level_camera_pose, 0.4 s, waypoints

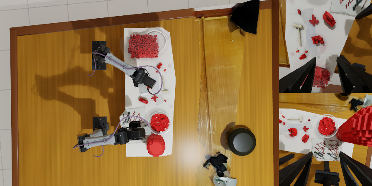R -54 1746 -228, 41 91 7, 16 1 -99, 64. L -51 1822 69, 2 99 -15, -96 -2 -28, 50. Camera 1996, -4 100 0, 100 4 0
R487936193541591507516501401064 L487955267502599485404498472050

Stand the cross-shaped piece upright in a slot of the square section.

R494954224536593512528501404064 L484944288519596479429498430050
